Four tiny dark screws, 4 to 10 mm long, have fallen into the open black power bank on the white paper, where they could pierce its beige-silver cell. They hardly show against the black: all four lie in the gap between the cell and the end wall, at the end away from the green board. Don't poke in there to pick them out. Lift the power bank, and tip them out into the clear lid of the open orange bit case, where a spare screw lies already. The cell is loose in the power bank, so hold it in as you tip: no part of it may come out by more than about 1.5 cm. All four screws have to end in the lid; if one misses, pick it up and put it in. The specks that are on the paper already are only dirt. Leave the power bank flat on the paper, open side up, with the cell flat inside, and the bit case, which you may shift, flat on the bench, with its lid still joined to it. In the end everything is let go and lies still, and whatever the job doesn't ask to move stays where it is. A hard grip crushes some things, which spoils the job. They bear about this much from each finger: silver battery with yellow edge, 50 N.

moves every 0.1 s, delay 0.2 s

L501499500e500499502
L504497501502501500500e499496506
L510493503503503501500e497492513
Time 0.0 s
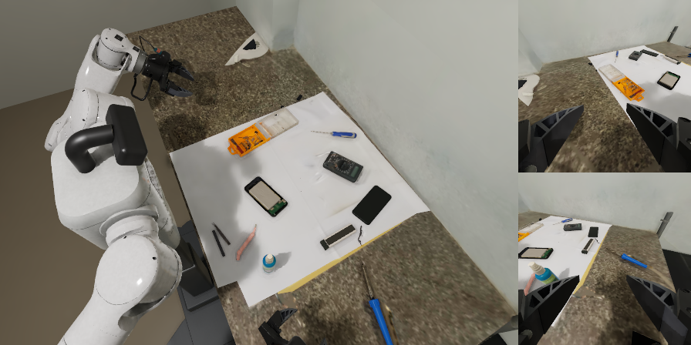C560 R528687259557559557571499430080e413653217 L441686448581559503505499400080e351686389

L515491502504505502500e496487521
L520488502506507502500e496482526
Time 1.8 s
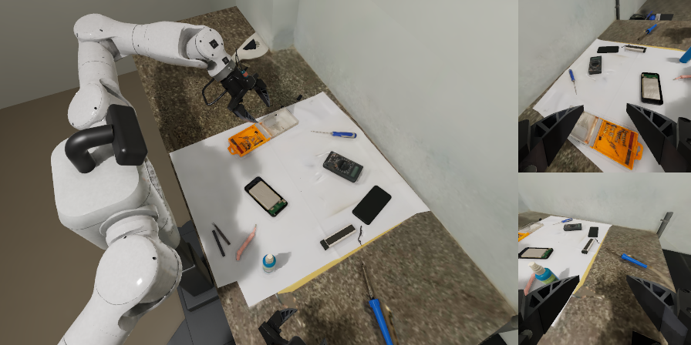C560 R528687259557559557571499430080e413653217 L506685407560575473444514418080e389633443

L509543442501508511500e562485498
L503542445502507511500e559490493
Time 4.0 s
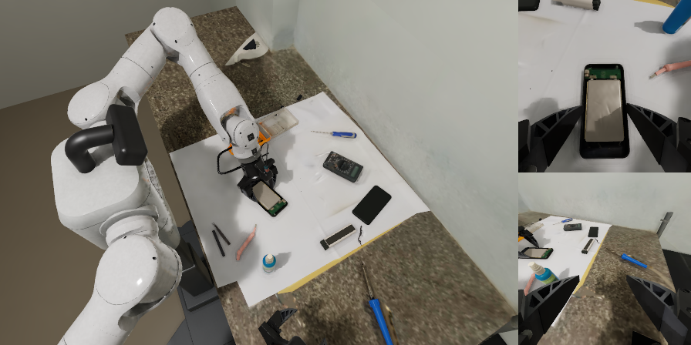C560 R528687259557559557571499430080e413653217 L505726361529591470428500431080e441624432

L500505500e507490493
L500503500500500500460e506489493
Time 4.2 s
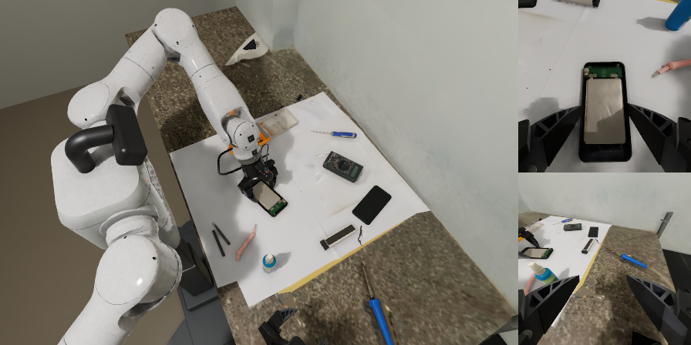C560 R528687259557559557571499430080e413653217 L505728361529591470428500431080e442624432

L500500502501501500460
L500499501500500500460
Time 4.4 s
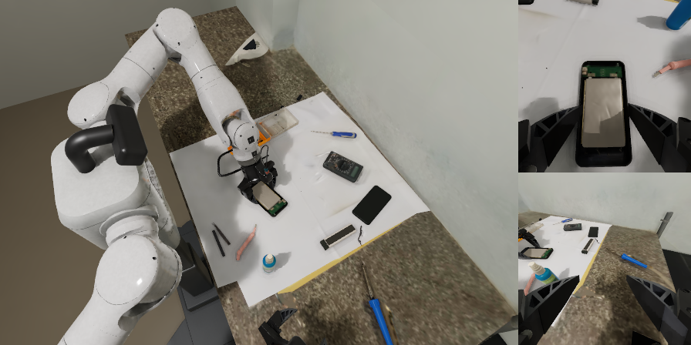C560 R528687259557559557571499430080e413653217 L505729361529591470428500431075e443623431

L501499501500500500460
L501499501500500500460
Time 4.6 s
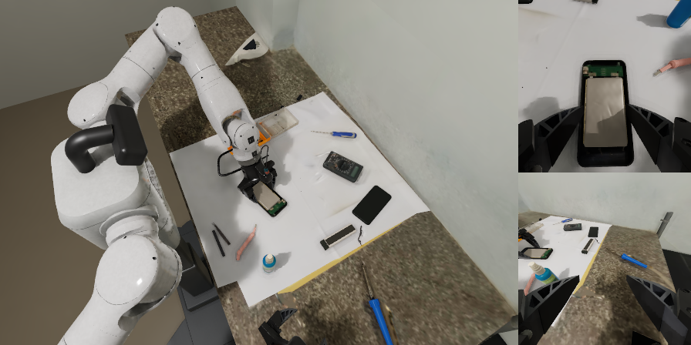C560 R528687259557559557571499430080e413653217 L505729361529591470428500431075e443622430

L501495501
L500490500
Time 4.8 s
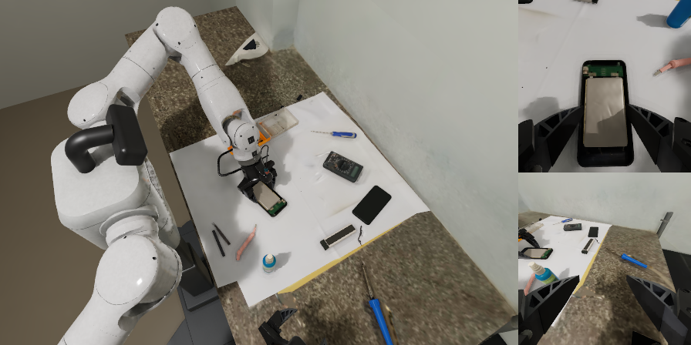C560 R528687259557559557571499430080e413653217 L505729361528591470428499431075e443622430

L506479512499506499490
L512471525499513498490
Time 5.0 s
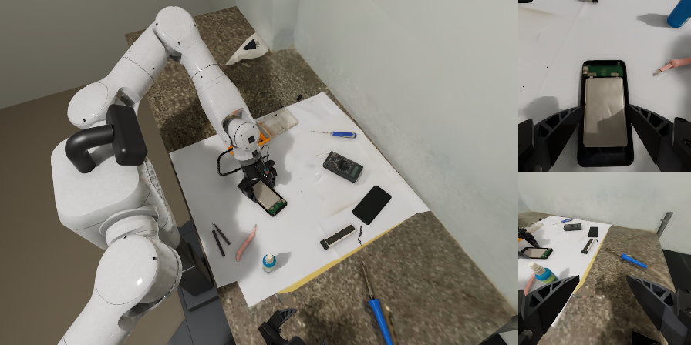C560 R528687259557559557571499430080e413653217 L504728362528591470428499431075e443621430

L519468537500513497490e481477503
L519468536499513497490
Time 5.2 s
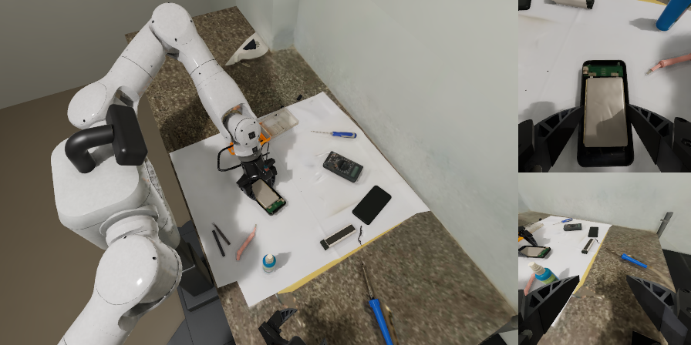C560 R528687259557559557571499430080e413653217 L505723365525591466421498439075e440618431

L518468536499514497490
L518469536499514497490
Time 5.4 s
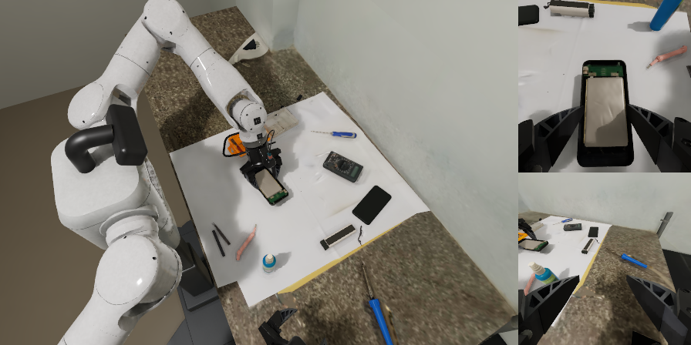C560 R528687259557559557571499430080e413653217 L508717372522590462415498448075e437614432

L517469535499514498490
L516469535499514498490
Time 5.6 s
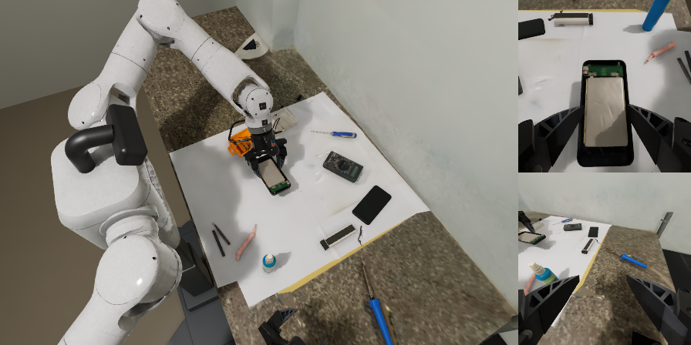C560 R528687259557559557571499430080e413653217 L511711378518589459409499458075e435612431

L516470534499514498490
L516471534499514499490
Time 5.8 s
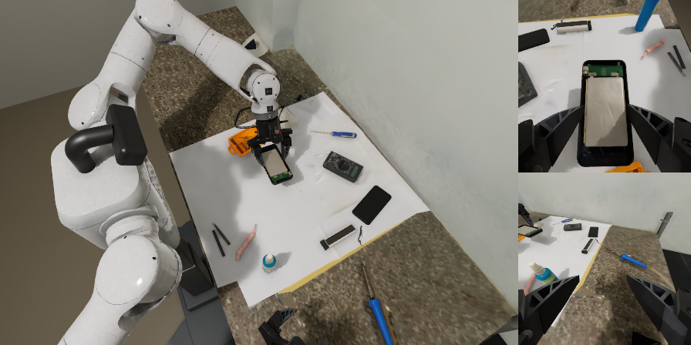C560 R528687259557559557571499430080e413653217 L514705385514588456405499468075e435611431

L514476528499511499490
L512481522499509499490
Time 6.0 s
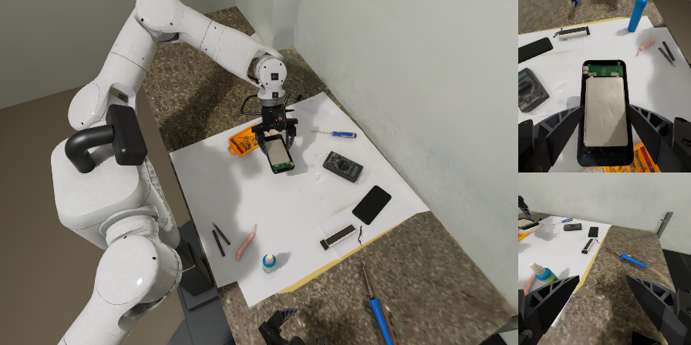C560 R528687259557559557571499430080e413653217 L516699392510588453402499478075e437611430

L506490511500505500490
L504497504
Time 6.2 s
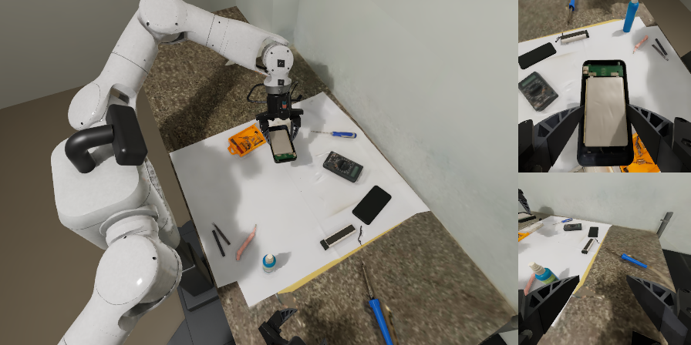C560 R528687259557559557571499430080e413653217 L518695396507587452401500485075e439611429

hold
hold
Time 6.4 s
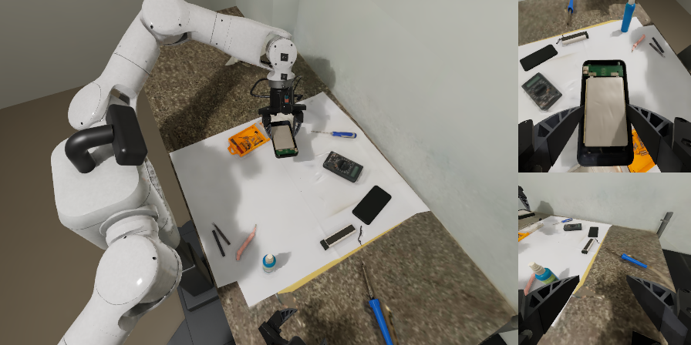C560 R528687259557559557571499430080e413653217 L519694397507588452401500485075e440611428

hold
hold
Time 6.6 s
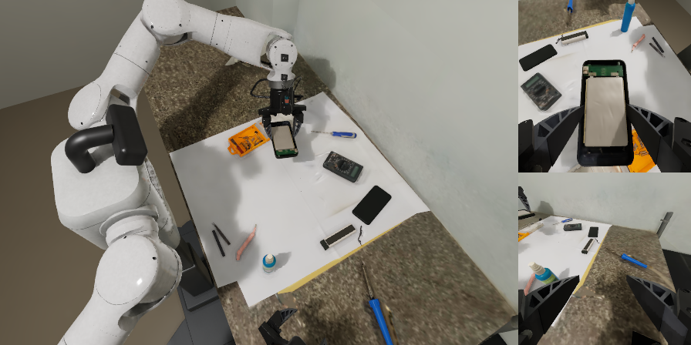C560 R528687259557559557571499430080e413653217 L519694397507588452401500486075e440611428

R501501501e501500499
R505502503499499499500e506500497
R511504506497498498500e512500494
R518507509496497498500e520499491
R523508514495496497500e526499489
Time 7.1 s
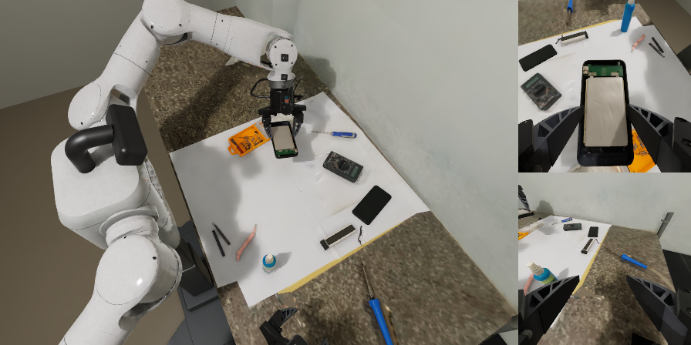C560 R529688259557560556572496431080e415653216 L519694397507588452401500486075e440611428

R527510519494495495500e532499488
R530511524493494494500e537498488
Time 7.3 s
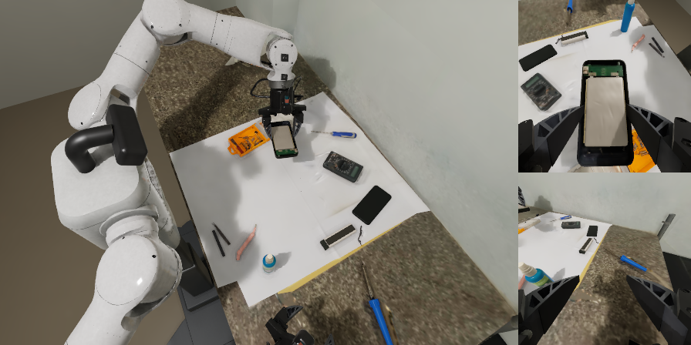C560 R534690262557560555573492432080e420652214 L519694397507588452401500486075e440611428

R532512528492494494500e543497489
R534511534491493493500e549496490
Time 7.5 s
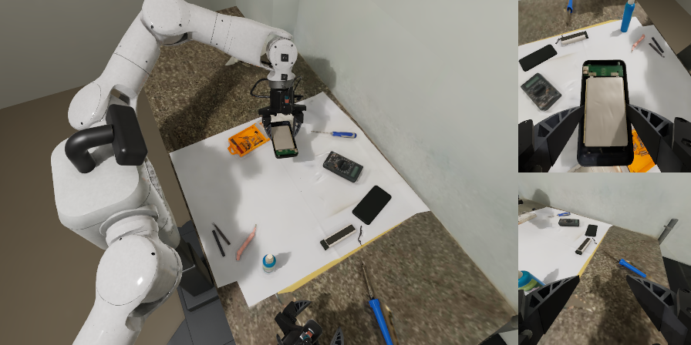C560 R540692266558561554575486435080e427652212 L519694397507588452401500486075e440611428

R535511540491491491500e554494493
R535511546490490490500e558492497
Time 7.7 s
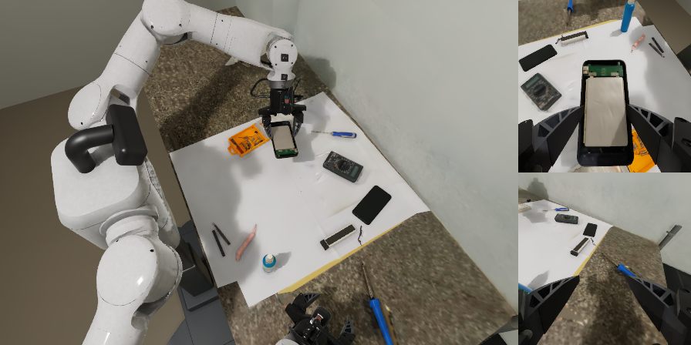C560 R547694272559561552577478440080e436651210 L519694397507588452401500486075e440611428

R533510551490489489500e561491502
R530508558490488487500e562490507
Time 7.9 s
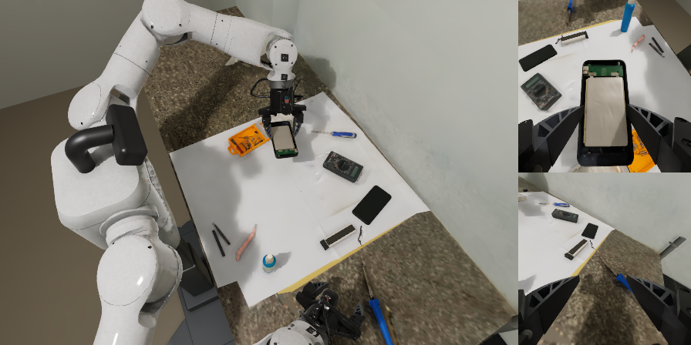C560 R555696280561560552578468446080e447650209 L519694397507588452401500486075e440611428

R526507562490487485500e563488513
R521505567490486484500e563486519
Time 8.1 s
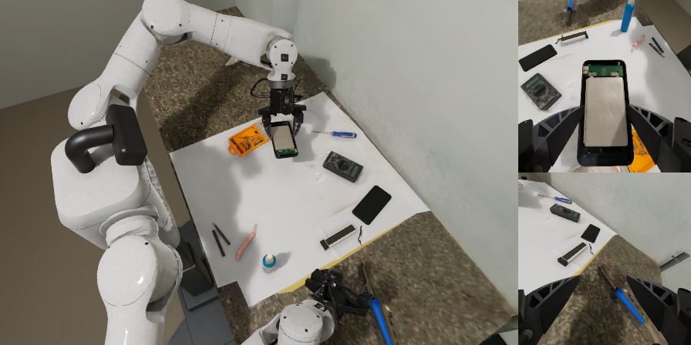C560 R562698291562558552578457455080e460648210 L519694397507588452401500486075e440611428

R515503570491486483500e562484526
R507502574492484482500e560484532
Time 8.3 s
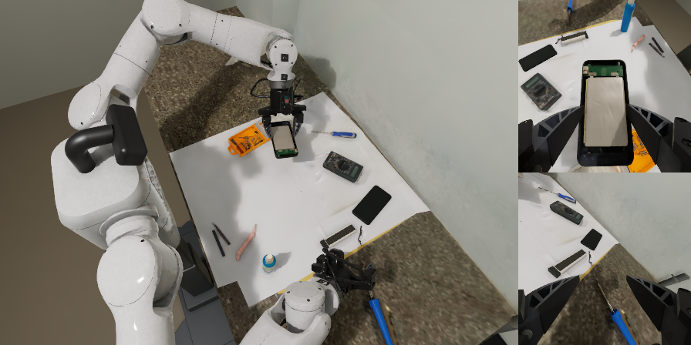C560 R567698304565554554575444465080e472645214 L519694397507588452401500486075e440611428

R500500577493483481500e556483538
R494498575493483481500e552480543
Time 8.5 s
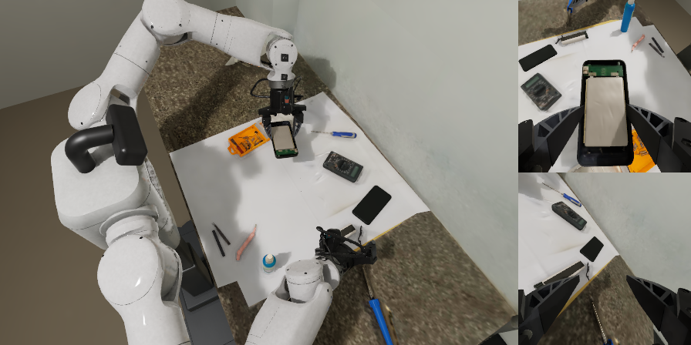C560 R569698319566548558570433476080e484642219 L519694397507588452401500486075e440611428

R486497575495482481500e547480547
R478496573496481480500e541481550
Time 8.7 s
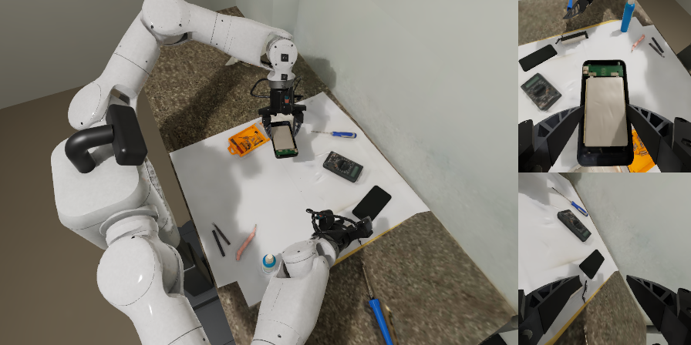C560 R568697334565542563562423487080e494638228 L519694397507588452401500486075e440611428

R471497570497480481500e535481553
R465496566499479482500e529482554
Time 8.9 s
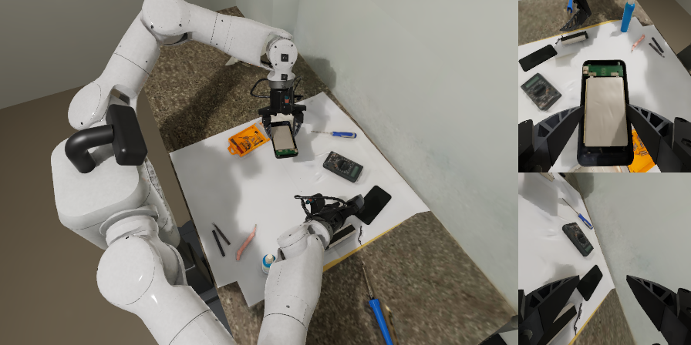C560 R565696348562534570551414496080e503634237 L519694397507588452401500486075e440611428

R461496560500480483500e523482555
R457498554500480484500e518484554
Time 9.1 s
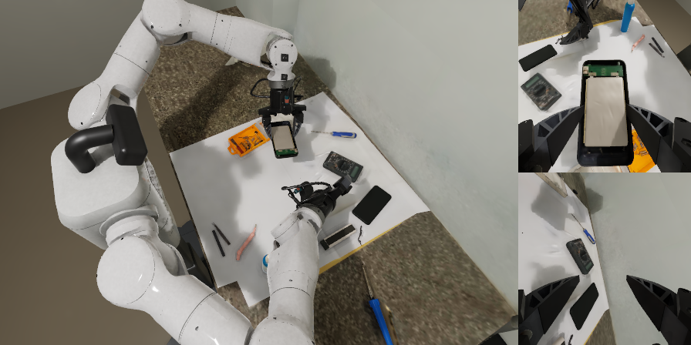C560 R558694362555526579539408503080e509631248 L519694397507588452401500486075e440611428

R454499548500480485500e513485552
R455499541501481487500e508487549
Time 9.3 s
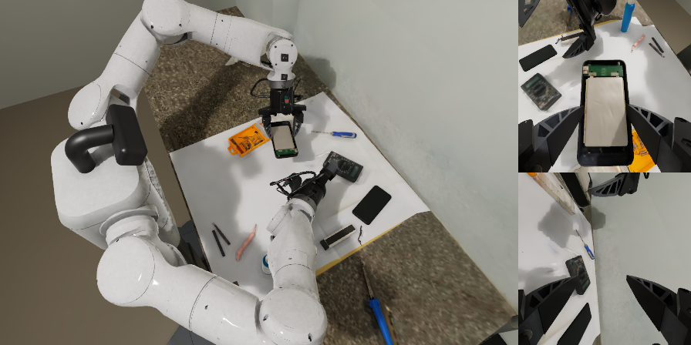C560 R549693373547519586527404507080e513628259 L519694397507588452401500486075e440611428

R456500535501482489500e504489546
R459500528501484490500e501490541
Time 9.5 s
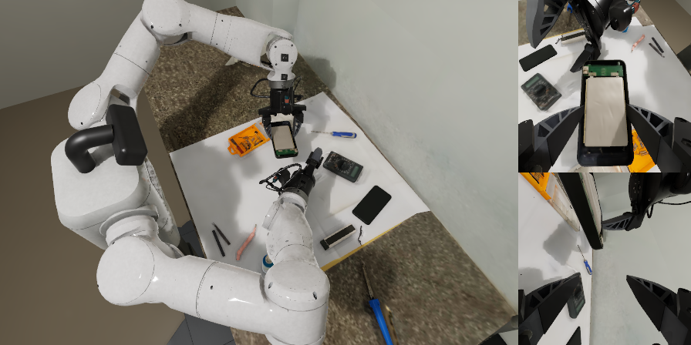C560 R540693381536514592517402509080e515625268 L519694397507588452401500486075e440611428

R462501522502486492500e499492536
R467501517502488494500e498494531
